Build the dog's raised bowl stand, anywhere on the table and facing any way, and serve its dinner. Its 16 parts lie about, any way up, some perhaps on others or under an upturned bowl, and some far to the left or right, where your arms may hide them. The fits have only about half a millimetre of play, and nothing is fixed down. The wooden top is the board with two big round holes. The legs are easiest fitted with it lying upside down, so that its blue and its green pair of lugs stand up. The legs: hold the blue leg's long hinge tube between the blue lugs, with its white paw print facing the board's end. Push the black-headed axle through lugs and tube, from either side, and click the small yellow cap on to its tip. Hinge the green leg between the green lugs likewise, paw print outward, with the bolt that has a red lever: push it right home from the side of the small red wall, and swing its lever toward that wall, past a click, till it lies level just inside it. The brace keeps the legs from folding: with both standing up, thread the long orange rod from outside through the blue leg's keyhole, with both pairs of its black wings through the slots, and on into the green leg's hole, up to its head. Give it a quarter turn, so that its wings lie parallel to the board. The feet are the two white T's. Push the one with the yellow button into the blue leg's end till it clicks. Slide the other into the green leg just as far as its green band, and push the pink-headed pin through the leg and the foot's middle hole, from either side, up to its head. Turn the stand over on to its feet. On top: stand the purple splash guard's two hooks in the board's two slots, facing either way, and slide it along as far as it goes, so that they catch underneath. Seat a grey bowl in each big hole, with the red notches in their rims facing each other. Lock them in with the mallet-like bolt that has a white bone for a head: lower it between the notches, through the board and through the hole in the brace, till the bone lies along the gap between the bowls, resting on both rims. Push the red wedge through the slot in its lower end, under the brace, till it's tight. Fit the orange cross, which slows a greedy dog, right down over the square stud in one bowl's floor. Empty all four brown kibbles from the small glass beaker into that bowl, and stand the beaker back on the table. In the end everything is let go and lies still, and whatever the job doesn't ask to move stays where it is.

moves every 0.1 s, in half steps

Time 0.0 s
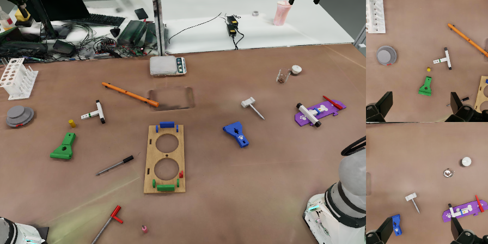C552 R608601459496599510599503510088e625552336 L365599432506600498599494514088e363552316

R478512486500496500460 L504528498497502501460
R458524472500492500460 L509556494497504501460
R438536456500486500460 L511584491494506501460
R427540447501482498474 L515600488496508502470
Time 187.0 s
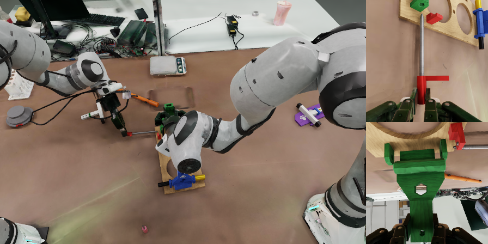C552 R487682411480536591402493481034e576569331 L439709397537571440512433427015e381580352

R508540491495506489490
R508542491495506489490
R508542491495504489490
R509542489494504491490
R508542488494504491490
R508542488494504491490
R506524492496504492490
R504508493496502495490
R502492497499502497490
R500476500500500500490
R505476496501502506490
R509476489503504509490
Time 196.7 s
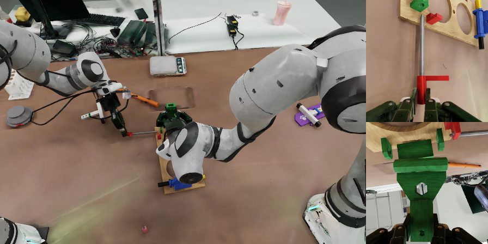C552 R489678408481524595402486484034e575569329 L439709397537571440512433427015e381580352

R502500504
R499506504
R496508502
R494508501
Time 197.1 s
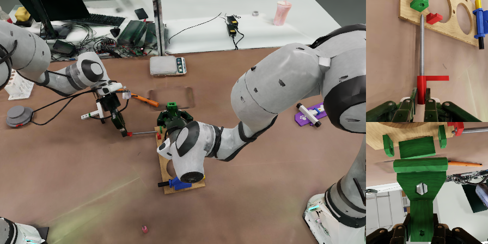C552 R489677408481524595402486484034e576569328 L439709397537571440512433427015e381580352

R494508501
R494508501
R496508502
R496508502
R496508502
R496508502
R494506501
R493502503
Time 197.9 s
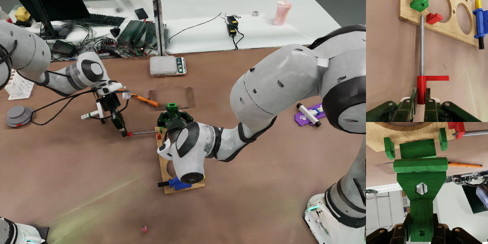C552 R490678408481524595402486484034e575569328 L439709397537571440512433427015e381580352

R493500503
R494500501
hold
hold
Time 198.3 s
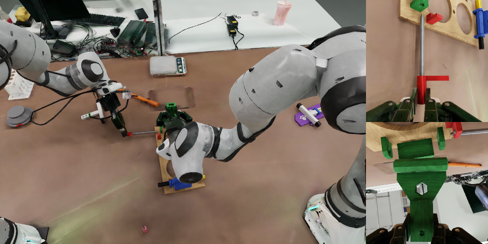C552 R489678408481524595402486484034e575570329 L439709397537571440512433427015e381580352

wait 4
R499506502
R498514503
R498520503
R498526503
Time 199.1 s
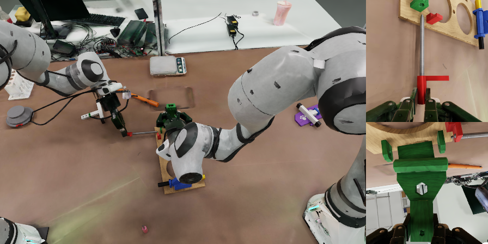C552 R489680408481525595402486484034e574570329 L439709397537571440512433427015e381580352

R501522503
R501516503
R505508503
R507500504
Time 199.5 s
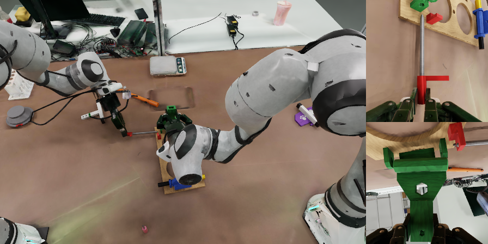C552 R489682409481525595402487484035e573572329 L439709397537571440512433427015e381580352

R509498504
R512498503501500498490
R513498502
R514498500
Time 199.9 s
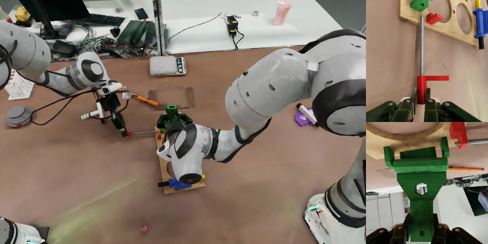C552 R489682409482525595402487485035e573572329 L439709397537571440512433427015e381580352

R510500499502500494490
R507500497502500489490
R504502498503500485490
R499504497505500482490
R497508498505500477490
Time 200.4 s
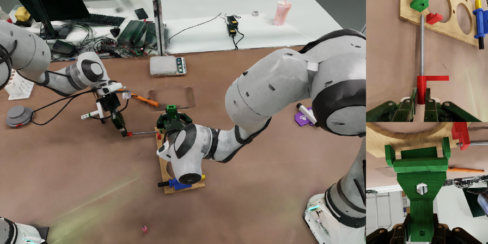C552 R489682409482525595402490484035e573572329 L439709397537571440512433427015e381580352

R494514498505502477490
R497522501505504482490
R499528504503504485490
R502532504502504489490
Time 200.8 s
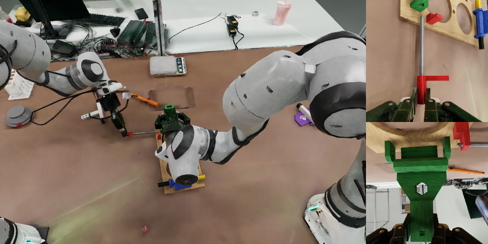C552 R487681409483523596401496483035e572573329 L439709397537571440512433427015e381580352

R504536505499502490490
R504538505498502492490
R502540504498502492490
R503540502498502492490
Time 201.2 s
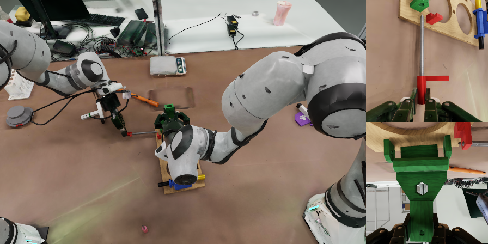C552 R487681410483523596401496484035e571573329 L439709397537571440512433427015e381580352

R503540502498502492490
R503540502498502492490
R504540501497502491490
R504540501497502491490
R504540501497502491490
R504540501497502491490
R504540501497502491490
R504540501497502491490
R503524499497502493490
R503508499498502496490
R503492499499500497490
R500476500500500500490
R505474496500502507490
R510474492501502513490
R518476488500502519490
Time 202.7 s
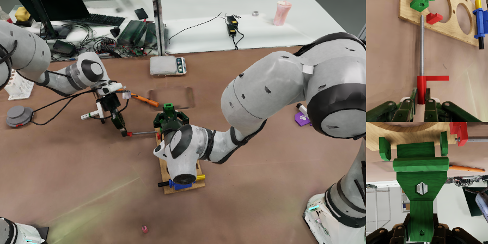C552 R486681410483522596401494484035e571573329 L439709397537571440512433427015e381580352

R522478485501500517490
R522478485502500511490
R520478487503498507490
R519476489
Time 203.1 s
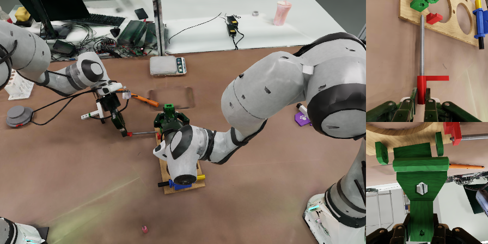C552 R486681410483522596402488486035e571573329 L439709397537571440512433427015e381580352

R519476489
R519476489
R517476489
R511482491
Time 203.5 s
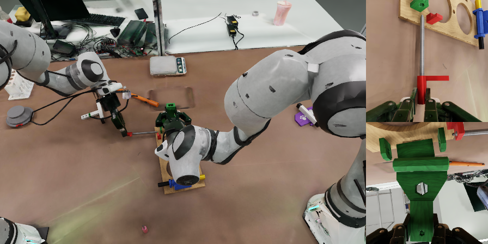C552 R488679409483521596402487486035e573572328 L439709397537571440512433427015e381580352

R503490495
hold
R498504503
R497506505
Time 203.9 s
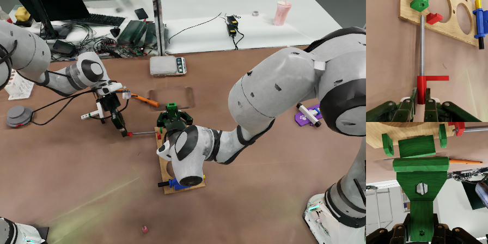C552 R489677408481520596402487484035e574570328 L439709397537571440512433427015e381580352

R497506505
R497508505
R497508505
R495508504
R495508504
R494506501
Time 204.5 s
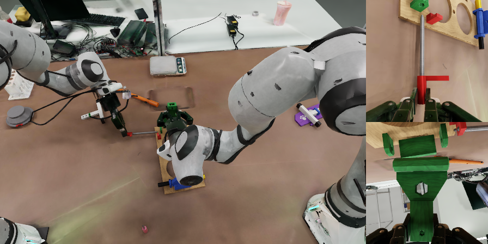C552 R490677408482520596402487484035e574570328 L439709397537571440512433427015e381580352

R494506501
R494504501
R492510504
R491516506
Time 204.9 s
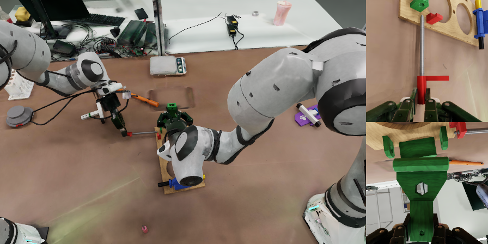C552 R489678408482521596402487484035e574571328 L439709397537571440512433427015e381580352

R494522506
R495524504
R498520503
R498512503
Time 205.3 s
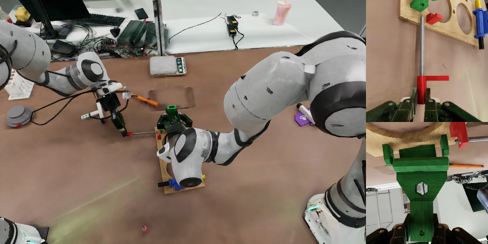C552 R489682409482521596402487484035e572573329 L439709397537571440512433427015e381580352

R502504504
R505500503
R509500504
R512500503501502498490
R515500503
R516500501501500496490
R513500499501500491490
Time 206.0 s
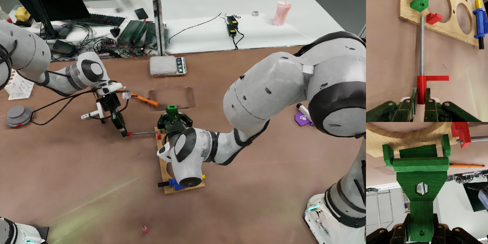C552 R489682409482520596402487484035e572573329 L439709397537571440512433427015e381580352

R510502499503500488490
R506504499504500483490
R501506498504500479490
R497512498504500476490
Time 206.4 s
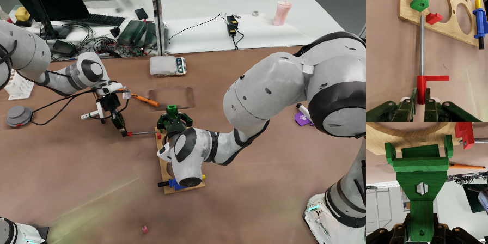C552 R489682409482520596402491484035e571573329 L439709397537571440512433427015e381580352

R494516498504502476490
R494522501503502481490
R495526504503504485490
R498528503501504488490
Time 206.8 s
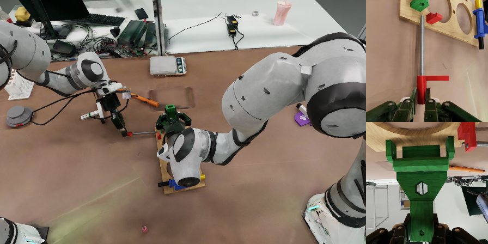C552 R488682410482520596402497482035e571574330 L439709397537571440512433427015e381580352

R499532502501504491490
R498536503501504491490
R498536503501504491490
R498536503501504491490
R498536503501504491490
R498536503501504491490
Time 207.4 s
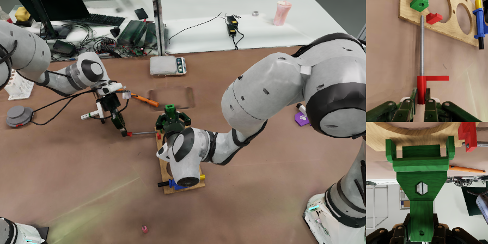C552 R488682410482520596402497482035e571574330 L439709397537571440512433427015e381580352

R499536502501504491490
R502538501500506493490
R504536501501506496490
R506536499
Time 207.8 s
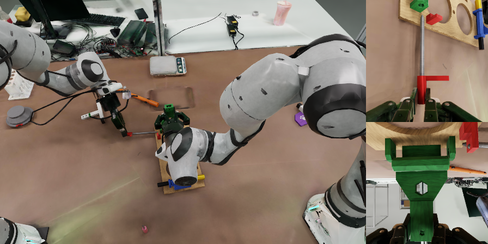C552 R487682411483520597401499483035e570575330 L439709397537571440512433427015e381580352

R507534497
R507534497
R507534497
R505520496
R504504498501502498490
R503490499
R500476500500500500490
R503474495502502508490
R508472491502502516490
R513468487502502523490
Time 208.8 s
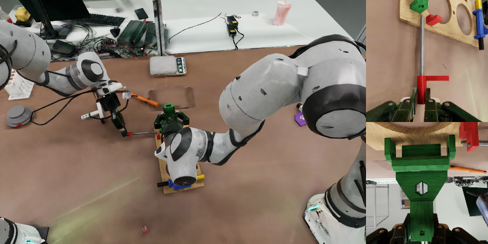C552 R487682411483519597401497484035e570575330 L439709397537571440512433427015e381580352

R517466482503502528490
R515470481502502523490
R515474481502500516490
R515478481501498510490
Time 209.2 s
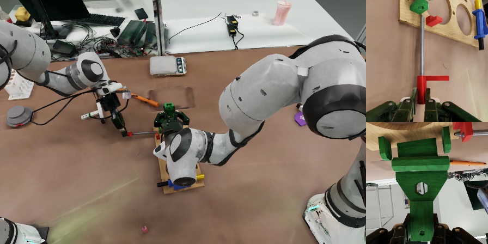C552 R487680411484517597402490485035e570575330 L439709397537571440512433427015e381580352

R515478481502498508490
R515480481500498507490
R515480481501498506490
R514482483
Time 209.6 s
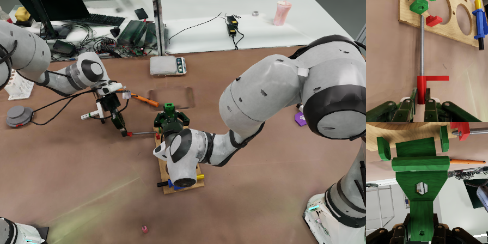C552 R487680410484517597402488486035e570575330 L439709397537571440512433427015e381580352

R514482486
R513486492
R512488496
R510490499
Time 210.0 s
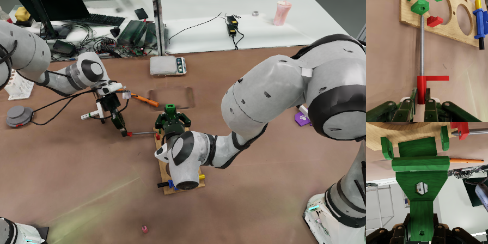C552 R488679408483516597402487485035e571574328 L439709397537571440513433427015e381580352

R505490503
R498490506
R494490508
R492490509
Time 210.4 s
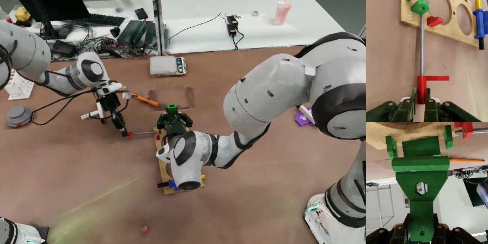C552 R489679408483516597402487485035e572572328 L439709397537571440513433427015e381580352

R493494507
R493496507
R494500506
R494502506
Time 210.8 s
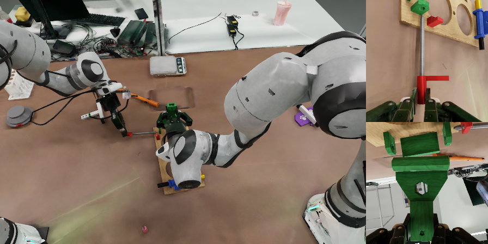C552 R489677408483516597402487485035e572572328 L439709397537571440513433427015e381580352

R495504504
R494504501
R494504501
R494502501
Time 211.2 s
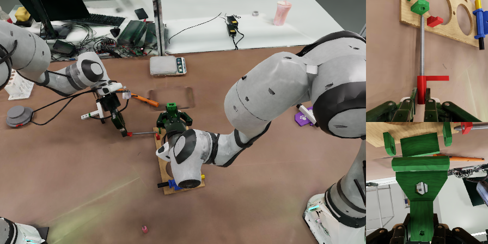C552 R489678408482516597402486485035e572572328 L439709397537571440513433427015e381580352

R494502501
R496502502
hold
hold
hold
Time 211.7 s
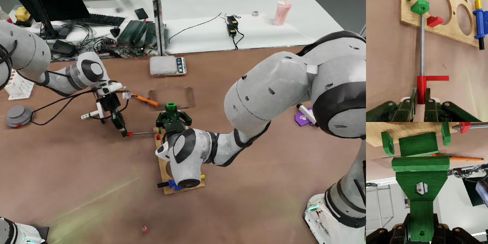C552 R489677408482516597402486484035e572572328 L439709397537571440513433427015e381580352

R498506503496498499490
R496508507490496501490
R495508511486496500490
R497504512484496502490
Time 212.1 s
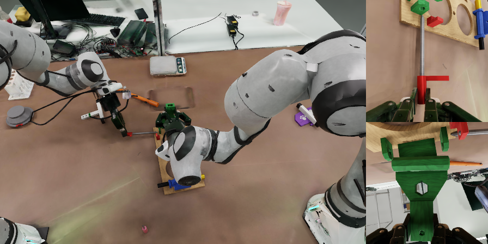C552 R488680409481521596402486484035e573572329 L439709397537571440513433427015e381580352

R498500511484496502490
R497496508484494502490
R497502508483494501490
R500508507481496500490
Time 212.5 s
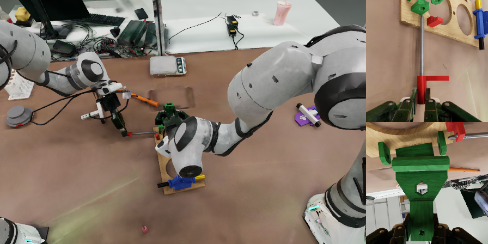C552 R487682411478530593403484483035e575571331 L439709397537571440513433427015e381580352

R501506506487498498490
R502506504491498499490
R504506501493498500490
R507504497
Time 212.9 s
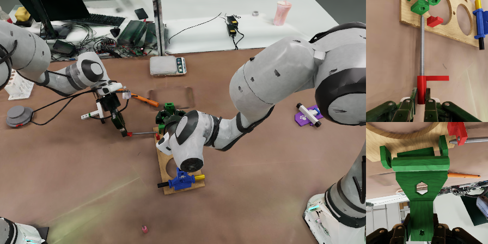C552 R487683413478535591403484482035e576570333 L439709397537571440513433427015e381580352

R508502498
R513498499
R516498498
R520498499
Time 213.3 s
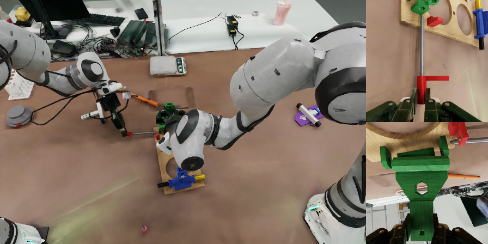C552 R487684413477535591403484482035e576570333 L439709397537571440513433427015e381580352

R521498497
R524498497
R523498494
R523498494
R523498494
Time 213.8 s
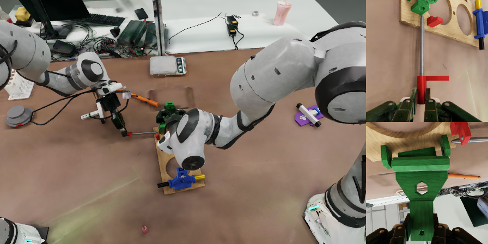C552 R487684414477535591403484482035e576570334 L439709397537571440512433427015e381580352

R523498494
R522498493
R513496492
R506494494
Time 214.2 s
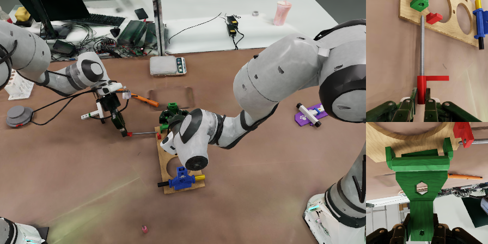C552 R490684413477536591403485482035e578569333 L439709397537571440512433427015e381580352

R499496497
R497498498
R496500499
R494500501
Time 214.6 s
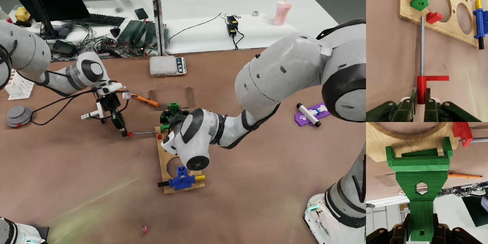C552 R491683413477536591403484482035e578568333 L439709397537571440512433427015e381580352

R494500501
R494500501
R494500501
R496500499
R496500499
R496500499
R496500499
R496500499
R496500499
R496500499
R496500499
R496502499
R497502501
hold
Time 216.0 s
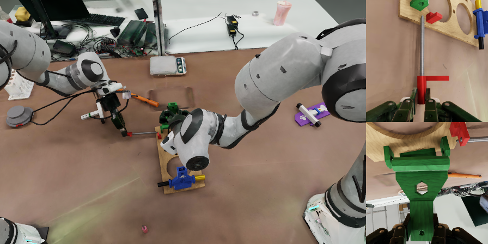C552 R490683413477536590403483482035e578568333 L439709397537571440512433427015e381580352

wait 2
R502502501501506498490
R503502502502510497490
R505504503502510494490
R506506502500510493490
R507510500499508490490
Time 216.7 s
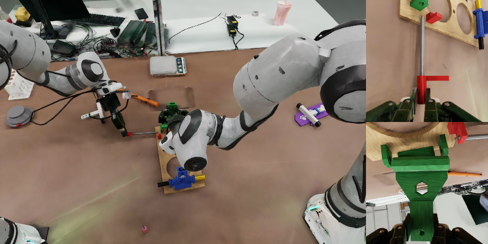C552 R489683413478535591403483483035e577569333 L439709397537571440512433427015e381580352

R509508501502508487490
R507508500501508484490
R507508500501508484490
R504508501501508484490
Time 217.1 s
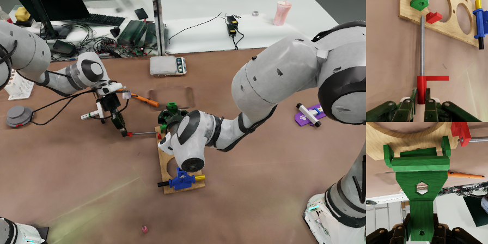C552 R489683413480535592402487484035e577569333 L439709397537571440512433427015e381580352

R504508501501508484490
R504510501500508481490
R502510501500508481490
R503514502499506480490
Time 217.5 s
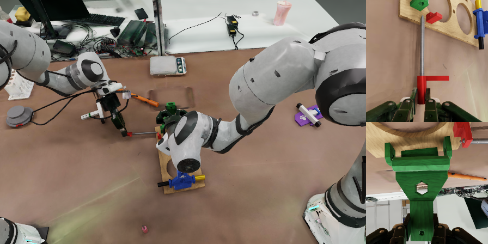C552 R488683413483535592402492484035e576570333 L439709397537571440512433427015e381580352

R503518502496506481490
R505524503495506482490
R506530502495506482490
R508536503494506487490
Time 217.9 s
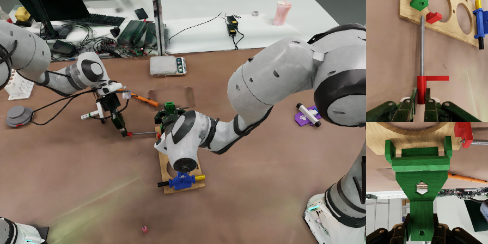C552 R487682413484535592401497484035e575571333 L439709397537571440512433427015e381580352

R509540504493506488490
R511540505493506488490
R511540502493506488490
R511540502492506490490
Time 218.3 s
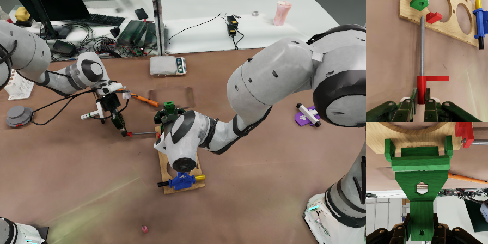C552 R487682413485535592401498484035e575571333 L439709397537571440512433427015e381580352

R512540501492506490490
R512540501492506490490
R512540501492506490490
R512540501492506490490
R512540501492506490490
R516536501496506495490
R519530500500506500490
R522526500499506504490
R523522501497506508490
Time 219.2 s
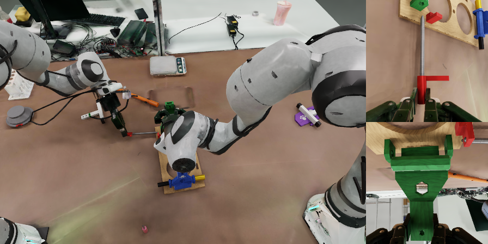C552 R487682414485534593401496486034e575571333 L439709397537571440512433427015e381580352

R524520499498504506490
R523516498497502505490
R523516498
R522516500
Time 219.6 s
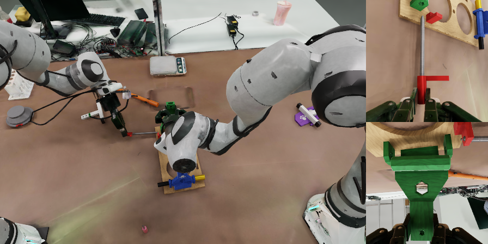C552 R488683414486534593401493487035e575571333 L439709397537571440512433427015e381580352

R522516500
R522516500
R523518498
R524518499
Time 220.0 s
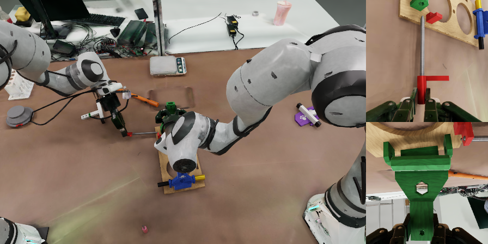C552 R488683414486534593401492488035e575571333 L439709397537571440512433427015e381580352

R524520499
R523522498
R523522498
R523522498
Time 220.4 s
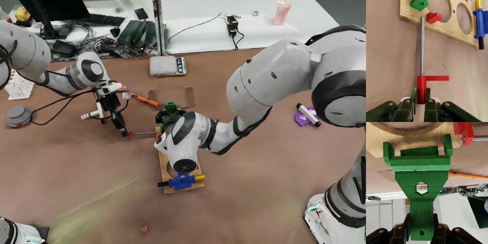C552 R488683414485534593401492487034e575571333 L439709397537571440513433427015e381580352

R523522498
R523522498
R523522498
R523522498
